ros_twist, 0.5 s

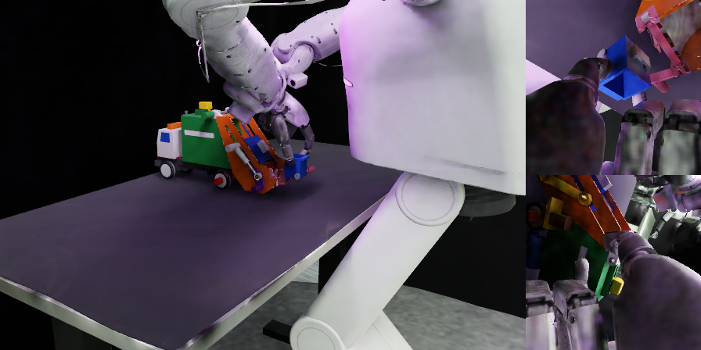R 484 -112 183, -49 69 -54, -82 -14 56, 29, tips -40 -76 199, -36 -111 197, -18 -75 99, 1 -78 91, 19 -87 80. L 292 25 97, 4 -12 -99, 11 -99 12, 35, tips -45 74 198, -44 120 199, -17 75 101, 3 76 93, 21 82 84. Camera -227 922 338, 54 -80 -26, -83 -56 0

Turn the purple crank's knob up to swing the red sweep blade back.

right_twist: {linear: {x: 0.000, y: 0.000, z: 0.000}, angular: {x: 0.00, y: 0.00, z: 0.00}}
right_gripper: {position: 0.031}
right_thumb: {thumb_x: 0.000, thumb_y: 0.000, thumb_z: 0.000}
right_index: {index_x: 0.000, index_y: 0.000, index_z: 0.000}
right_middle: {middle_x: 0.000, middle_y: 0.000, middle_z: 0.000}
right_ring: {ring_x: 0.000, ring_y: 0.000, ring_z: 0.000}
right_little: {little_x: 0.000, little_y: 0.000, little_z: 0.000}
left_twist: {linear: {x: 0.006, y: -0.015, z: 0.003}, angular: {x: 0.00, y: 0.00, z: -0.06}}
left_gripper: {position: 0.000}
left_thumb: {thumb_x: 0.000, thumb_y: 0.000, thumb_z: 0.000}
left_index: {index_x: 0.000, index_y: 0.000, index_z: 0.000}
left_middle: {middle_x: 0.000, middle_y: 0.000, middle_z: 0.000}
left_ring: {ring_x: 0.000, ring_y: 0.000, ring_z: 0.000}
left_little: {little_x: 0.000, little_y: 0.000, little_z: 0.000}
